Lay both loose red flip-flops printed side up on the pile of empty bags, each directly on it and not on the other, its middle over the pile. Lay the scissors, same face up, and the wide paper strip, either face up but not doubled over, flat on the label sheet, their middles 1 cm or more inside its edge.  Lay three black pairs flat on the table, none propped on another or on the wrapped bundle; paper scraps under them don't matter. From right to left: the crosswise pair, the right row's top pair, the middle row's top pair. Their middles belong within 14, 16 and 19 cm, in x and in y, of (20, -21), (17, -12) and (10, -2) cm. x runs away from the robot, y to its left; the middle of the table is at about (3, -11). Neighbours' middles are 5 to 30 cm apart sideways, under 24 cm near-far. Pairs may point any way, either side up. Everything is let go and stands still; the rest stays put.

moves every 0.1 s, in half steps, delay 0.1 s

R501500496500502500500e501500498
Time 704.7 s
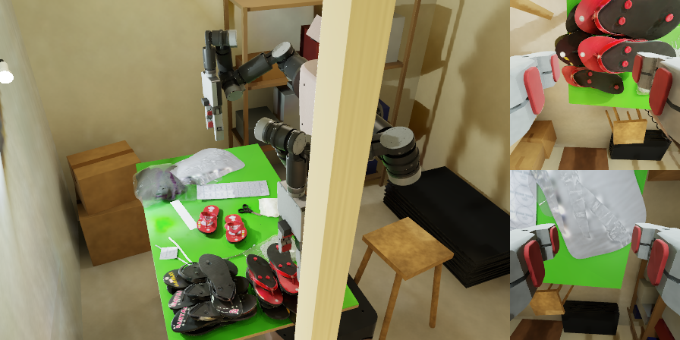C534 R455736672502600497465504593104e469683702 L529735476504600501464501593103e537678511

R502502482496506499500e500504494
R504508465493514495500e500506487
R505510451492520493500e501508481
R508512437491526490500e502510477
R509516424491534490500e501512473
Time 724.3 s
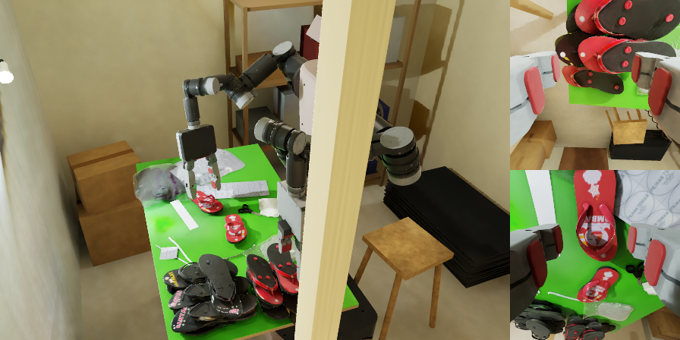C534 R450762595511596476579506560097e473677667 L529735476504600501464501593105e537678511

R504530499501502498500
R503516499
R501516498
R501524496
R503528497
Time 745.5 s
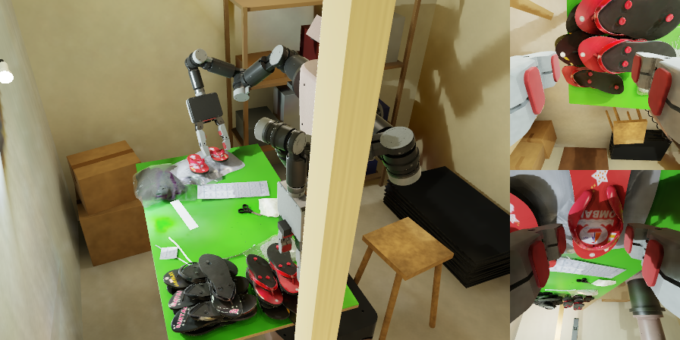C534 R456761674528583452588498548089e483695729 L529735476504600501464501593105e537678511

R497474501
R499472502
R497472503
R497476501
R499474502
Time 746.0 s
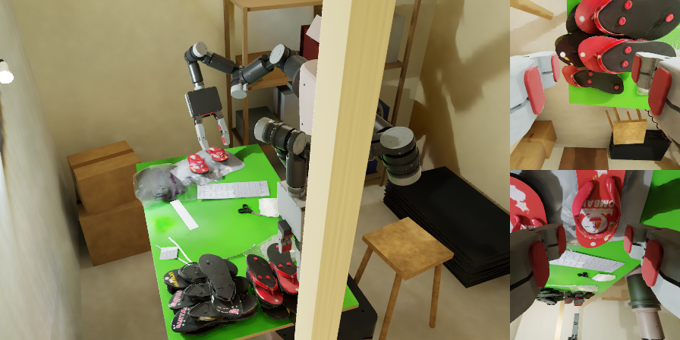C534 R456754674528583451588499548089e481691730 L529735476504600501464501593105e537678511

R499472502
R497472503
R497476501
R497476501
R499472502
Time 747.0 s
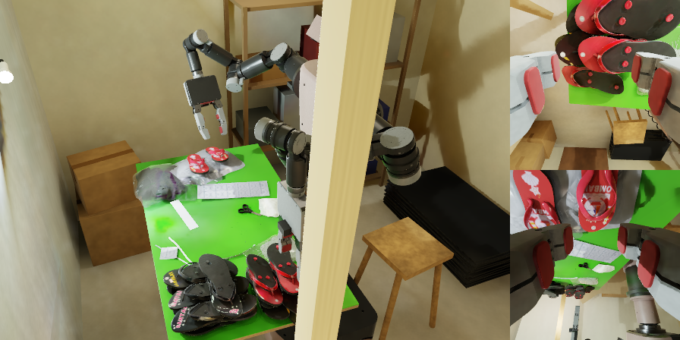C534 R455741675528583451588499548069e478684730 L529735476504600501464501593105e537678511

hold
hold
hold
hold
hold
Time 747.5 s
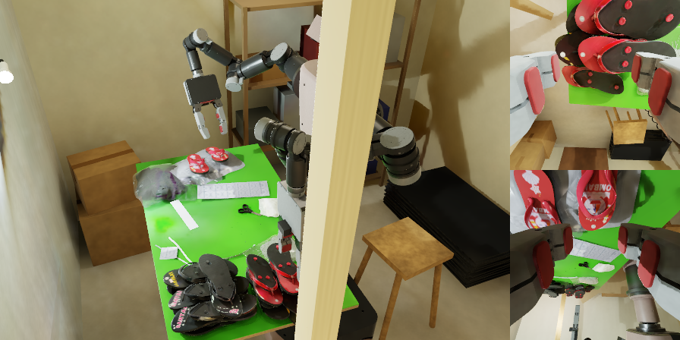C534 R455741675528583451588499548068e478684730 L529735476504600501464501593105e537678511

hold
hold
hold
hold
hold
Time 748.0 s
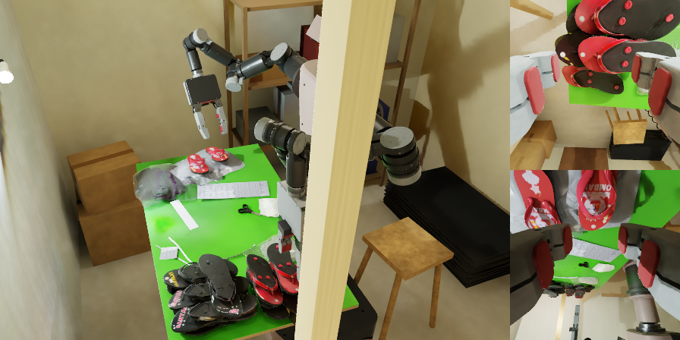C534 R455741675528583451588499548071e478684730 L529735476504600501464501593105e537678511

hold
hold
hold
hold
hold
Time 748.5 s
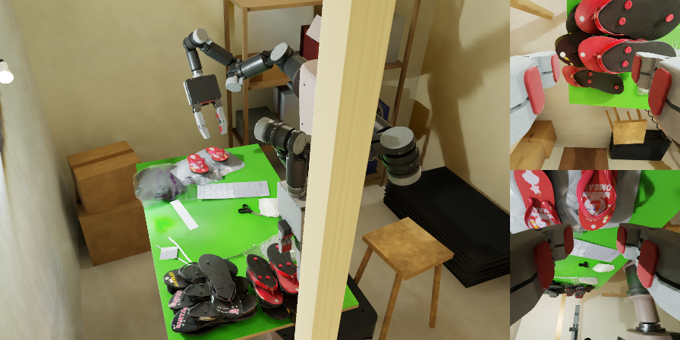C534 R455741675528583451588499548071e478684730 L529735476504600501464501593105e537678511

hold
hold
hold
hold
hold
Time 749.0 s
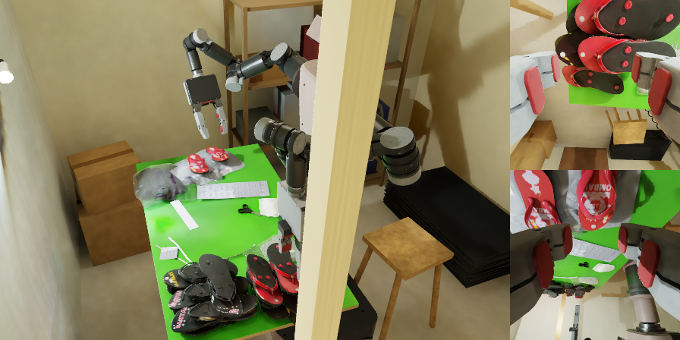C534 R455741675528583451588499548068e478684730 L529735476504600501464501593105e537678511

hold
hold
hold
hold
hold
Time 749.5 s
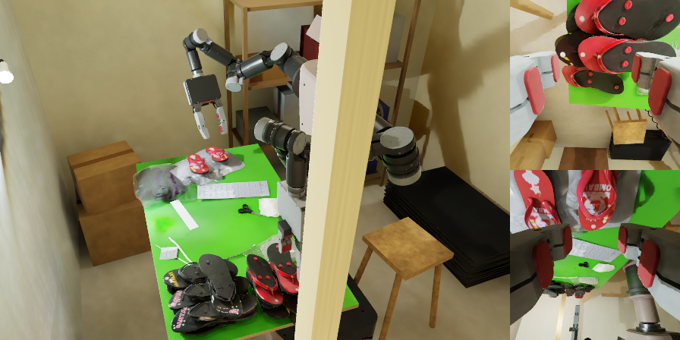C534 R455741675528583451588499548071e478684730 L529735476504600501464501593105e537678511

hold
hold
hold
hold
hold
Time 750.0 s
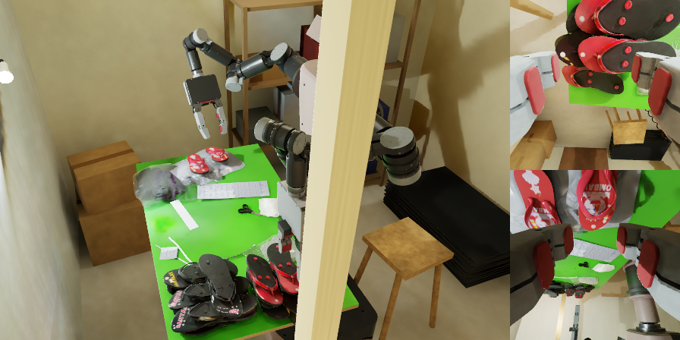C534 R455741675528583451588499548071e478684730 L529735476504600501464501593105e537678511

hold
hold
hold
hold
hold
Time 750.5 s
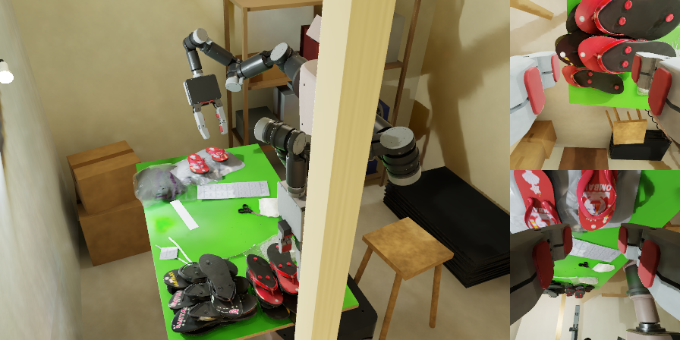C534 R455741675528583451588499548068e478684730 L529735476504600501464501593105e537678511

hold
hold
hold
hold
hold
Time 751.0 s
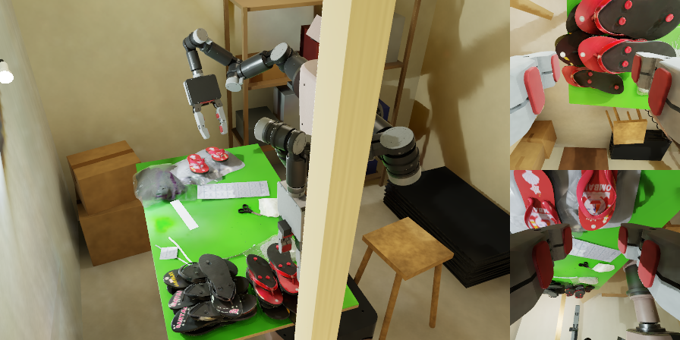C534 R455741675528583451588499548071e478684730 L529735476504600501464501593105e537678511

hold
hold
hold
hold
hold
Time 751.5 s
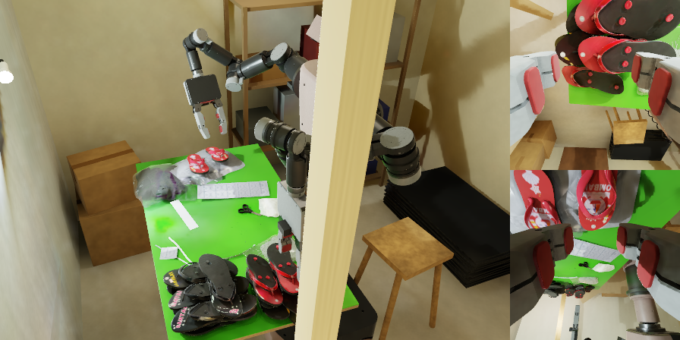C534 R455741675528583451588499548072e478684730 L529735476504600501464501593105e537678511

hold
hold
hold
hold
hold
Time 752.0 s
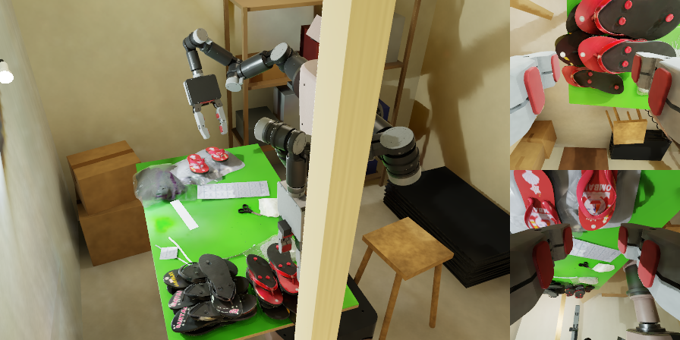C534 R455741675528583451588499548068e477684728 L529735476504600501464501593105e537678511

R502504484499498497500e496502492
R508516439494494493500e487508472
R517530383491488488500e478518445
R530542336488482485500e469520416
R548548307488478485500e470520395
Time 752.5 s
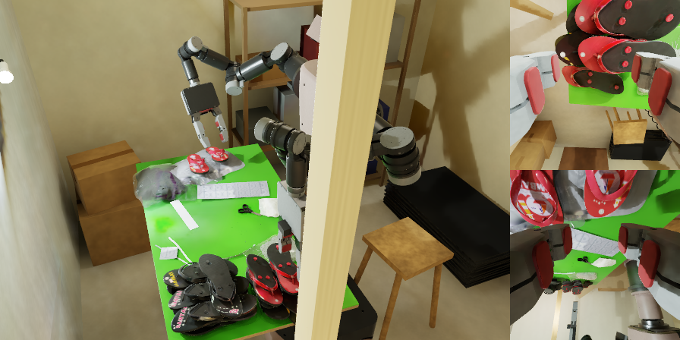C534 R458747653538577449583495555070e474686717 L529735476504600501464501593105e537678511

R569552295494476487500e475514378
R586554295496474492500e484508369
R594552309498472499500e495498368
R593546334500474506500e505490376
R581538368500478511500e513486394
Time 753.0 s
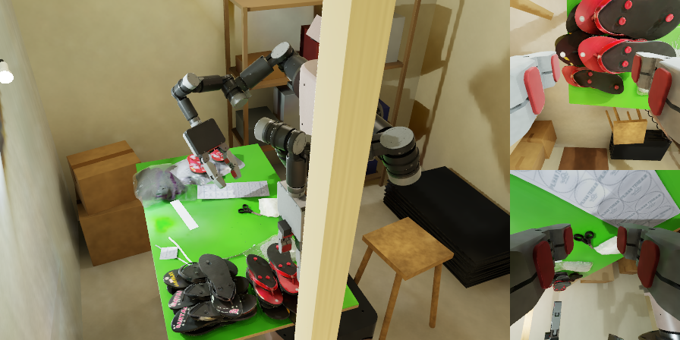C534 R479761602551574457569495573071e470688688 L529735476504600501464501593105e537678511

R561530403500482511500e513486418
R538516444500488506500e511488447
R514504480e506494479
R501500496
hold
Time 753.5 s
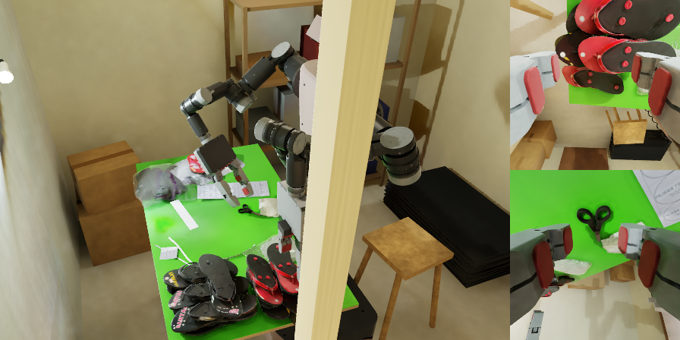C534 R487765588551577462562498578068e472686674 L529735476504600501464501593105e537678511

hold
hold
hold
hold
hold
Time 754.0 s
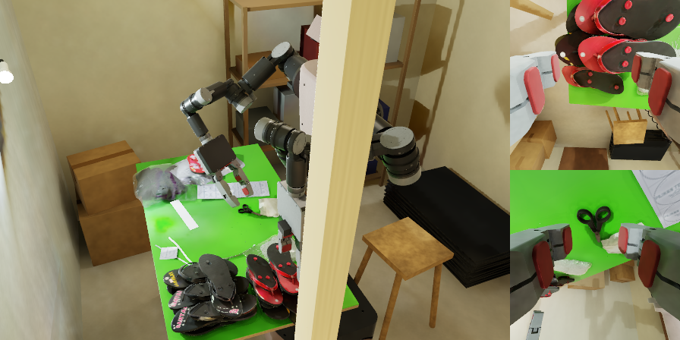C534 R487765588551577462562498578071e472685674 L529735476504600501464501593105e537678511

hold
hold
hold
hold
hold
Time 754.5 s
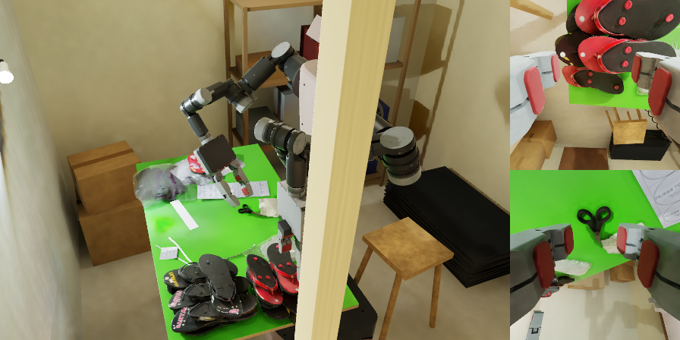C534 R487765588551577462562498578072e472685674 L529735476504600501464501593105e537678511

hold
hold
hold
hold
hold
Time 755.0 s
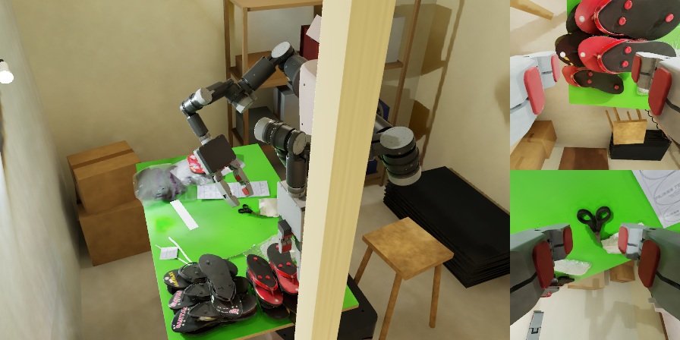C534 R487765588551577462562498578068e472685674 L529735476504600501464501593105e537678511

hold
hold
hold
hold
hold
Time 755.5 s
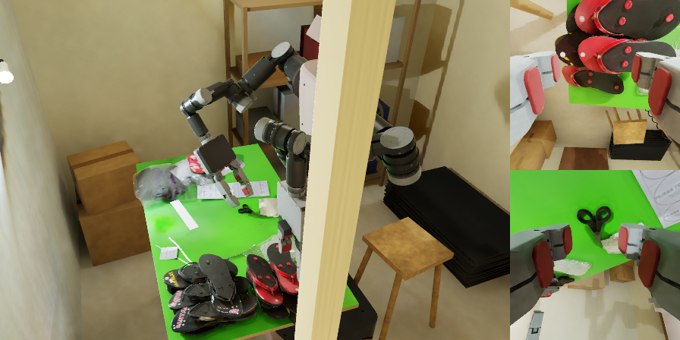C534 R487765588551577462562498578071e472685674 L529735476504600501464501593105e537678511

hold
hold
hold
hold
hold
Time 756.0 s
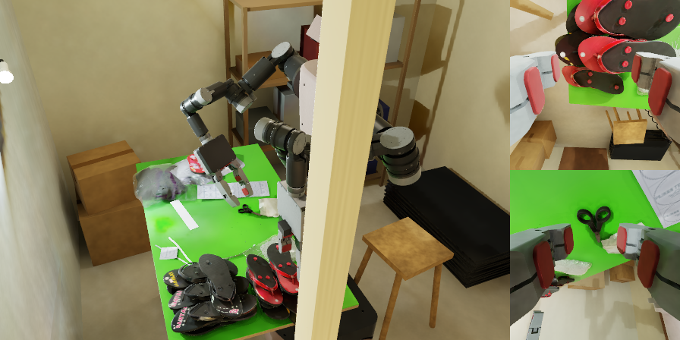C534 R487765588551577462562498578071e472685674 L529735476504600501464501593105e537678511

hold
hold
hold
hold
hold
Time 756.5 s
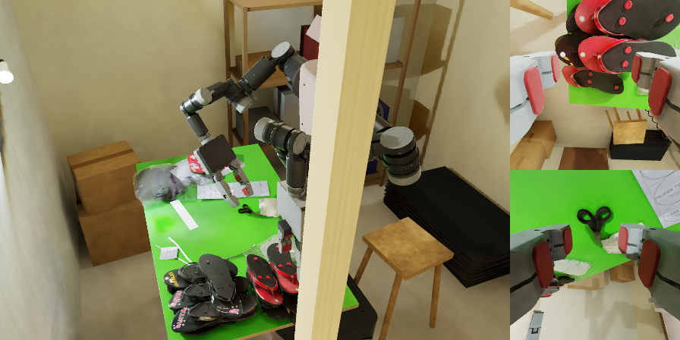C534 R487765588551577462562498578068e472685674 L529735476504600501464501593105e537678511

hold
hold
hold
hold
hold
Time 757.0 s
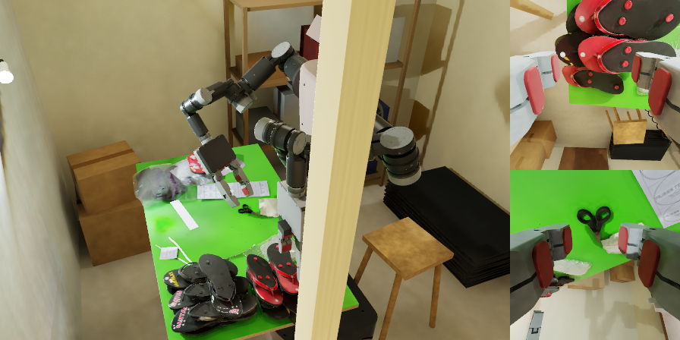C534 R487765588551577462562498578071e472685674 L529735476504600501464501593105e537678511

hold
hold
hold
R503510497
R507520494500498500500
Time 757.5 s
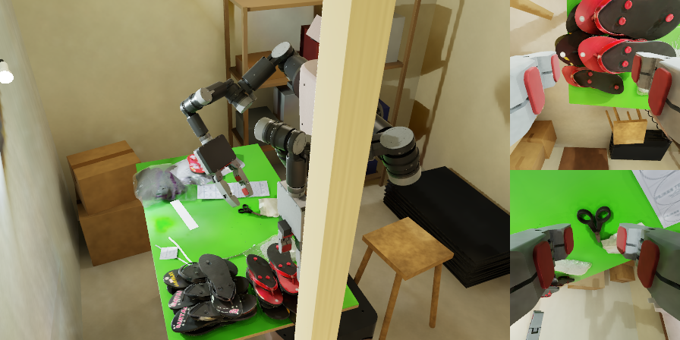C534 R487765588551577461563498578072e472686674 L529735476504600501464501593105e537678511

R509524493
R507516494
R506514496
R506514496
R508516496
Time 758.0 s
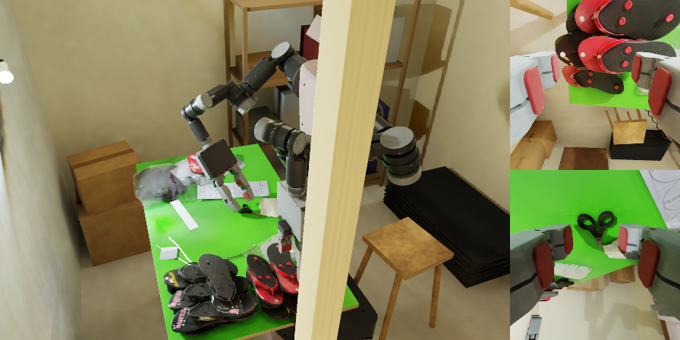C534 R489770587551577462562498579068e474687672 L529735476504600501464501593105e537678511

R505510498
R502508501
R500508500
R500506500500498500496e502496490
R500504500500498500494
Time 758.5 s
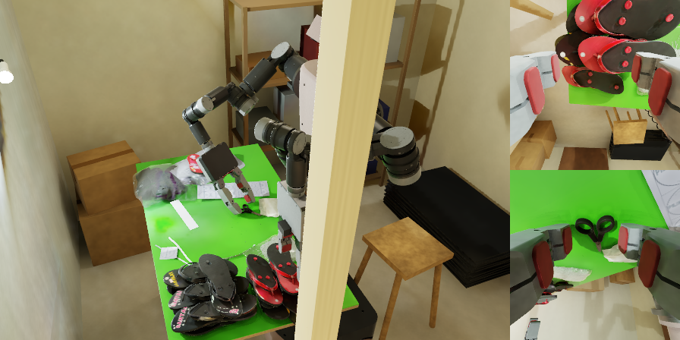C534 R489773587552577462561498579061e474688672 L529735476504600501464501593105e537678511

R501502498500500500487
R500500500500500500484
R500500500500500500505
hold
hold
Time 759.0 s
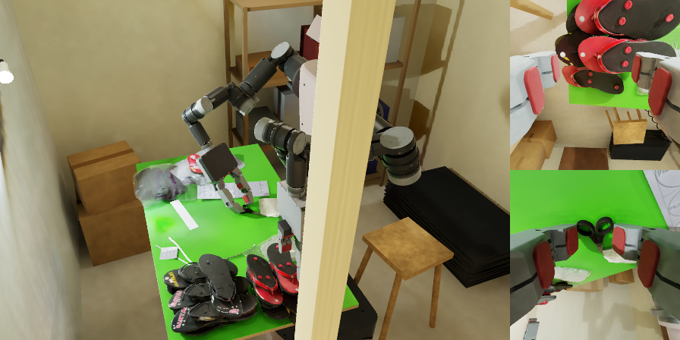C534 R489773586552577462561498579048e474688671 L529735476504600501464501593105e537678511

hold
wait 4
R500494500
R502488501
R500480500
R498474499
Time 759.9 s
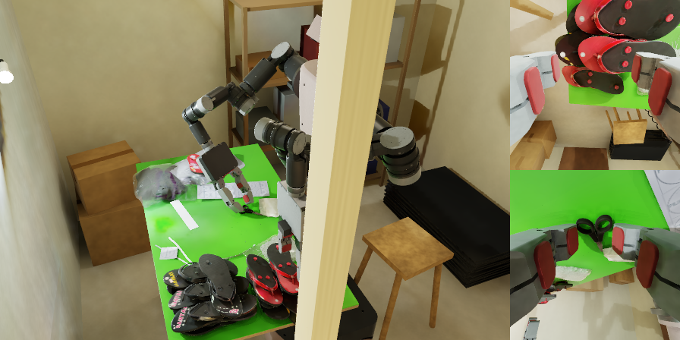C534 R489771586551577462561498579049e474687671 L529735476504600501464501593105e537678511

R498472499
R500482500
R500494500
hold
hold
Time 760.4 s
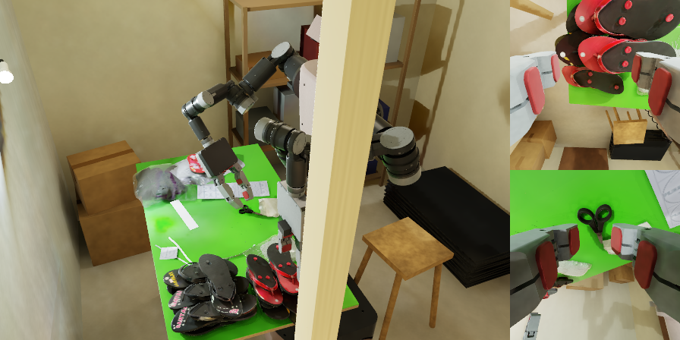C534 R489767586551577462561498579046e473686672 L529735476504600501464501593105e537678511

hold
hold
hold
hold
hold
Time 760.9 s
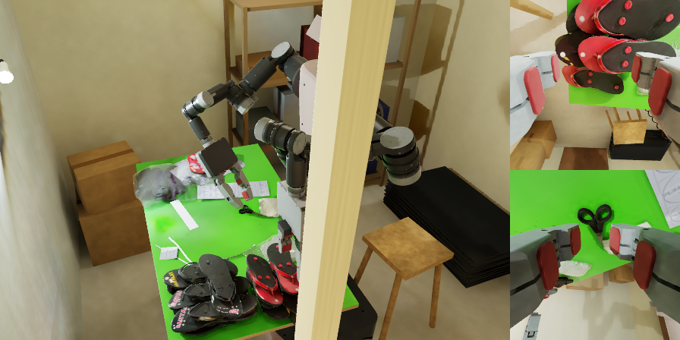C534 R489767586551577462561498579050e473686672 L529735476504600501464501593105e537678511

hold
hold
hold
hold
hold
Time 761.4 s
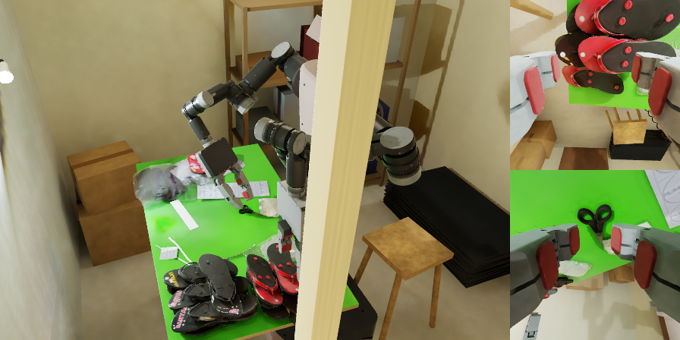C534 R489767586551577462561498579048e473686672 L529735476504600501464501593105e537678511

hold
hold
hold
hold
hold
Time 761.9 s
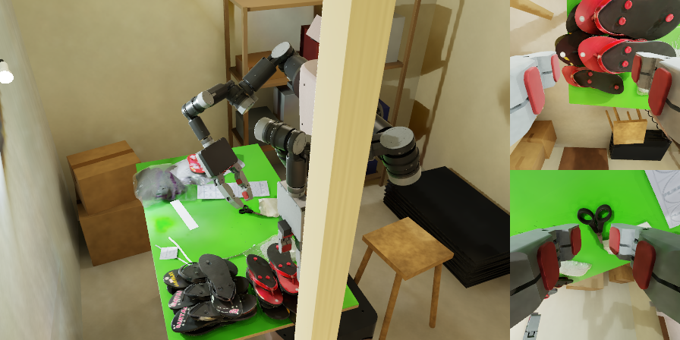C534 R489767586551577462561498579050e473686672 L529735476504600501464501593105e537678511

hold
hold
hold
hold
hold
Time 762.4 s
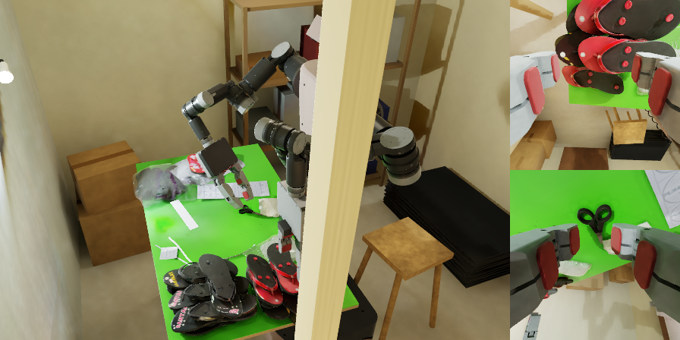C534 R489767586551577462561498579049e473686672 L529735476504600501464501593105e537678511

hold
R500500500500500500505
hold
hold
hold
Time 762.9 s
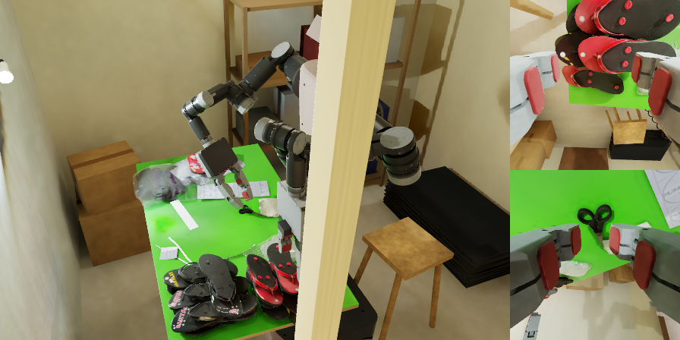C534 R489767586551577462561498579049e473686672 L529735476504600501464501593106e537678511

hold
hold
hold
hold
hold
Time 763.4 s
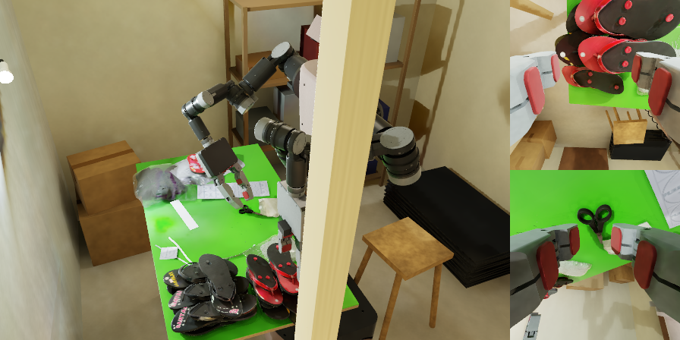C534 R489767586551577462561498579049e473686672 L529735476504600501464501593106e537678511

hold
hold
hold
hold
hold
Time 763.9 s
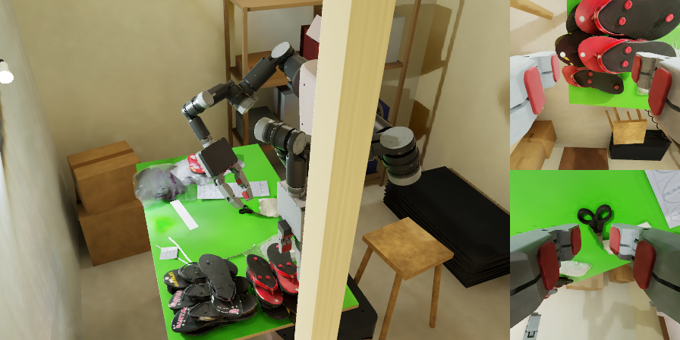C534 R489767586551577462561498579049e473686672 L529735476504600501464501593106e537678511

hold
hold
hold
hold
hold
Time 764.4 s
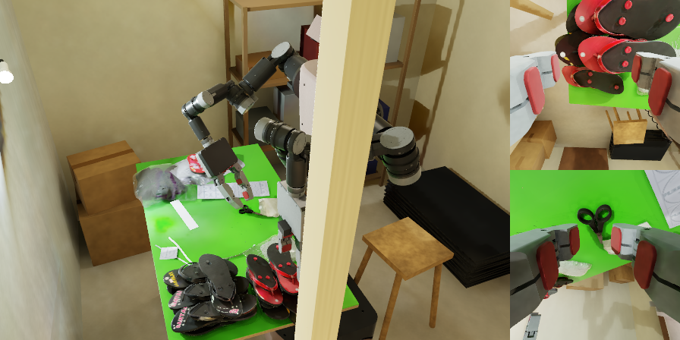C534 R489767586551577462561498579050e473686672 L529735476504600501464501593106e537678511

hold
hold
hold
hold
hold
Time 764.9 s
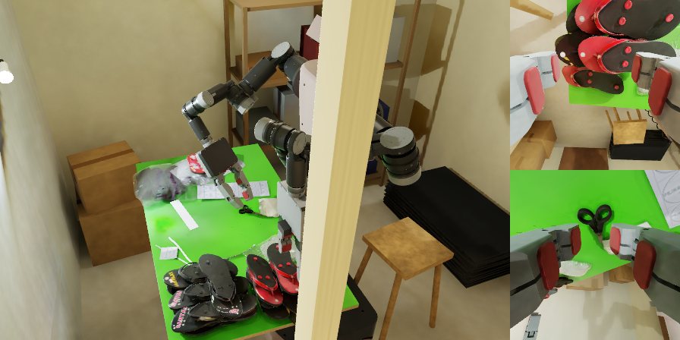C534 R489767586551577462561498579047e473686672 L529735476504600501464501593106e537678511

hold
hold
hold
hold
hold
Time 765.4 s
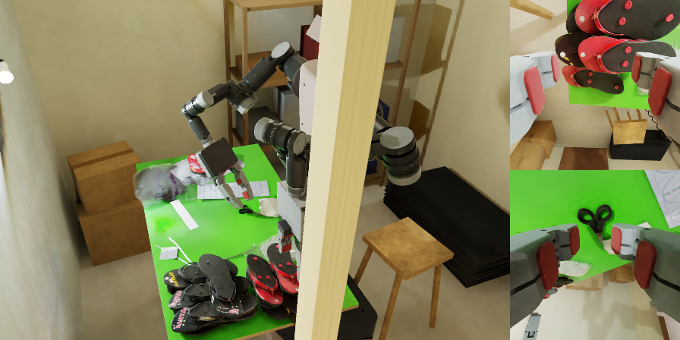C534 R489767586551577462561498579050e473686672 L529735476504600501464501593106e537678511

hold
hold
hold
hold
hold
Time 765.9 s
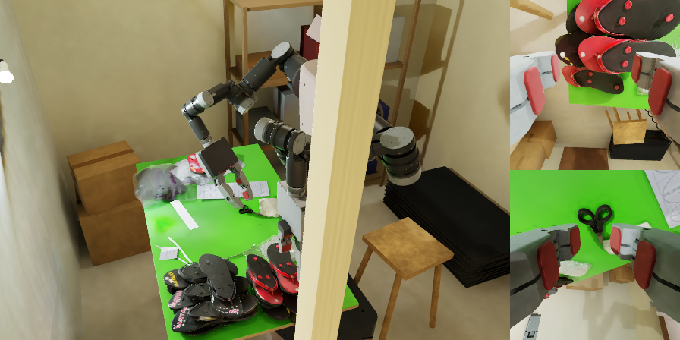C534 R489767586551577462561498579046e473686672 L529735476504600501464501593106e537678511

hold
hold
hold
hold
hold
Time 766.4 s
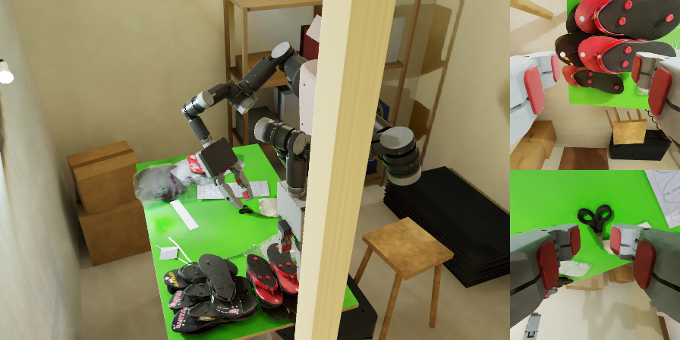C534 R489767586551577462561498579051e473686672 L529735476504600501464501593106e537678511

hold
hold
R500500500500500500505
hold
hold
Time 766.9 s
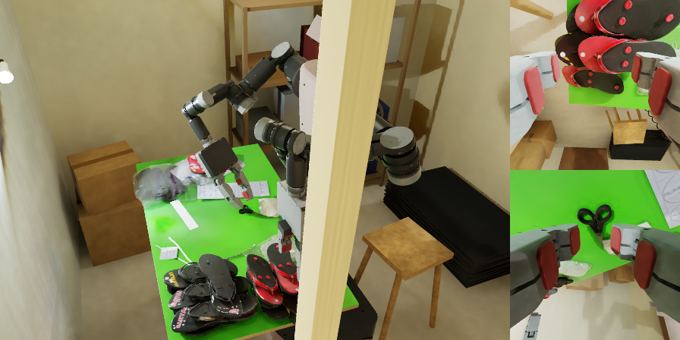C534 R489767586551577462561498579046e473686672 L529735476504600501464501593106e537678511

hold
hold
hold
hold
hold
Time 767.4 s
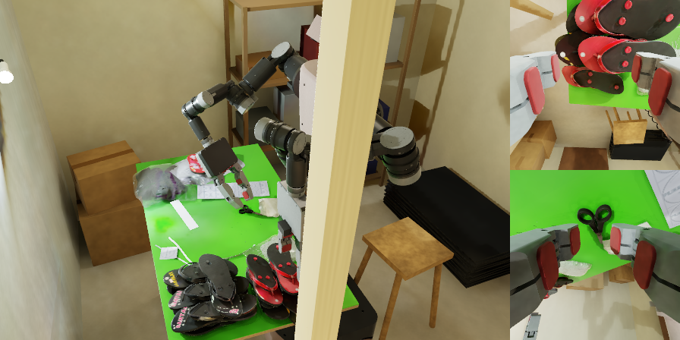C534 R489767586551577462561498579051e473686672 L529735476504600501464501593106e537678511

hold
hold
R500500500500500500505
hold
hold
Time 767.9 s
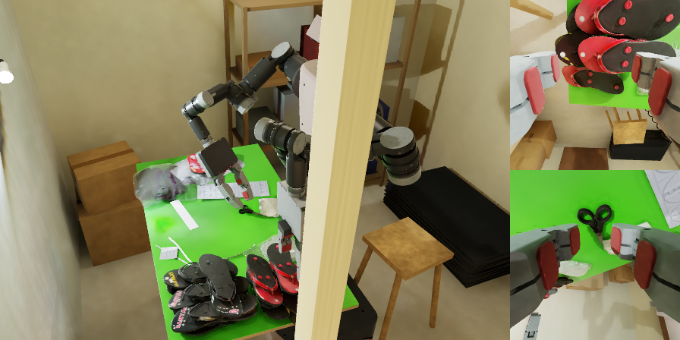C534 R489767586551577462561498579046e473687673 L529735476504600501464501593106e537678511

hold
R503506497496508494472
R507512494490516488469
R506518496488518485500
R507518494488518485505
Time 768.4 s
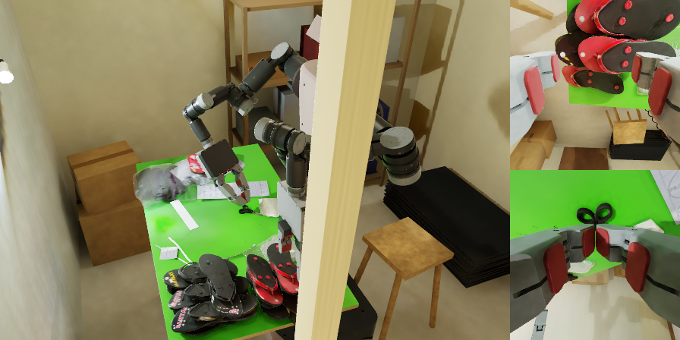C534 R490769585553571453568498574020e474692678 L529735476504600501464501593106e537678511

R505518498495510492500
R503520503
R500514500
R500510500
R496506501498514499500
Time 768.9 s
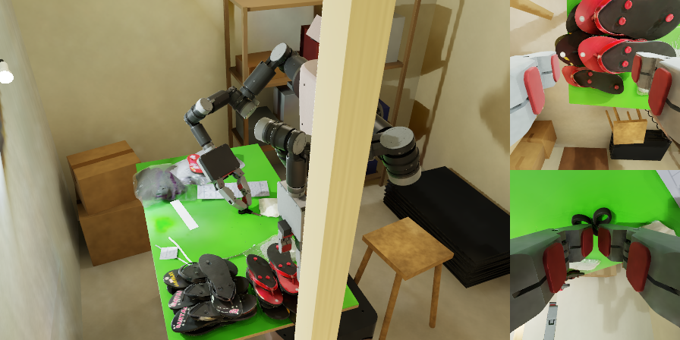C534 R491772584553567449571497570017e476700686 L529735476504600501464501593106e537678511

R489502500496530499500
R490506509496532499500
R490508509496532499500
R491506507496532499500
R492506510496532499500
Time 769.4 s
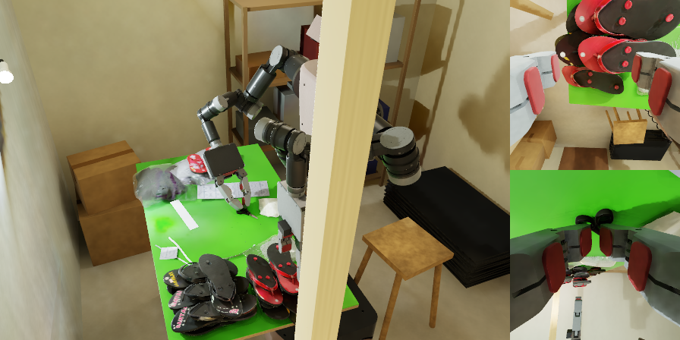C534 R488771583536564432589498546017e483710703 L529735476504600501464501593106e537678511

R491506507496532499500
R495506507497532497500
R494502504496532499500
R493506506496530499500
R501492504498516499500
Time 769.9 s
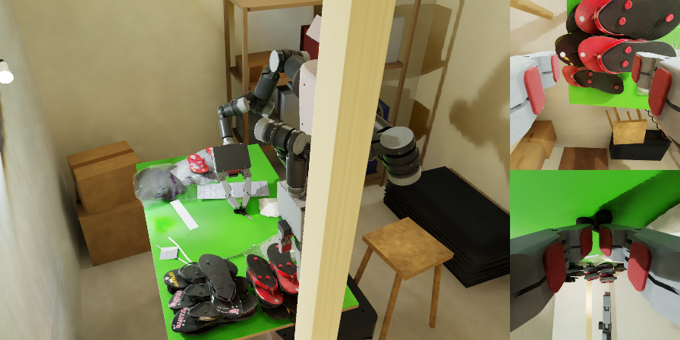C534 R485771584515560422599498517018e494718716 L529735476504600501464501593106e537678511

R504482501
R500482506498484499540
R498482512496470499540
R486484516498468499524
R489482513496468499510
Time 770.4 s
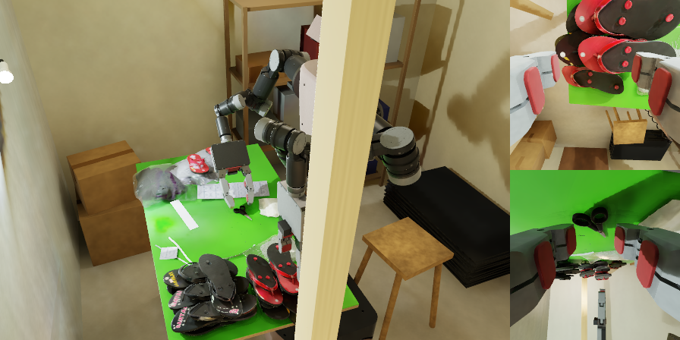C534 R486769588528560425594496533066e489714715 L529735476504600501464501593106e537678511

R490480511496468499500
R490480509496466499500
R493484502498482499500
R495490496
hold
